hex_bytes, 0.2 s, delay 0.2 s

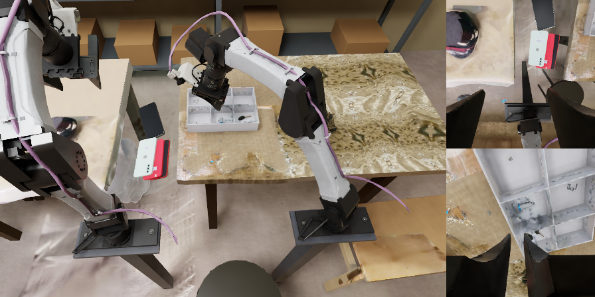R -10 660 603, -21 97 14, 23 -9 97, 17. L -339 473 498, -5 88 47, 100 1 8, 87. Camera 777, 1 83 55, 100 -1 0

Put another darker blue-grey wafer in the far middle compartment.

7CC70C84E861775739CD4800800800800800800000
